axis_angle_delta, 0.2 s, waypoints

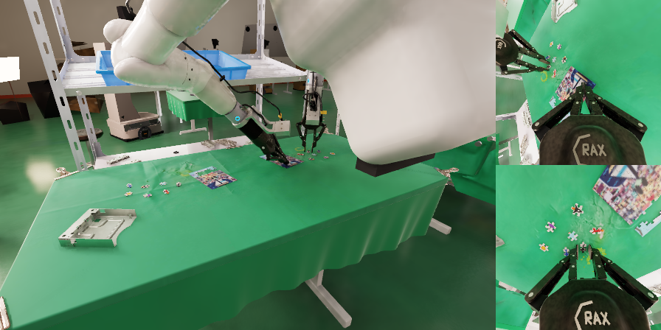R 420 -314 14, 0 0 -100, 66 75 0, 25. L 349 -145 15, -2 -71 -71, -69 52 -50, 0. Camera -345 385 381, 81 -43 -40, -47 -88 0

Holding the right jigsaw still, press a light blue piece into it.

right position: 0.0 0.0 0.8; rotation: -0.31 -0.05 -0.95 0.1; gripper: 2.7
left position: 0.0 0.0 0.0; rotation: 0.90 0.18 -0.39 0.2
